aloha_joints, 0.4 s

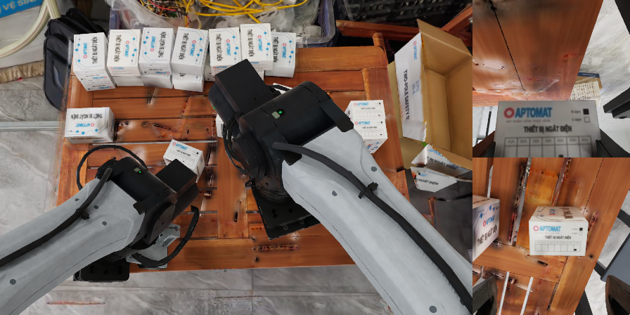R joints 37 97 83 -76 4 103, 248 -56 130, 3 -7 -100, -91 -41 0, 76. L joints -32 89 46 -73 -24 44, 151 216 51, -13 56 -82, -99 -16 4, 51. Camera 100 -15 703, 32 3 -95, 10 -99 0
[-0.562, 1.558, 0.806, -1.281, -0.418, 0.767, 0.52, 0.653, 1.700, 1.444, -1.332, 0.074, 1.805, 0.78]

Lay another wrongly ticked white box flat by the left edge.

[-0.565, 1.587, 0.780, -1.234, -0.485, 0.746, 0.10, 0.663, 1.700, 1.368, -1.284, 0.083, 1.829, 0.78]
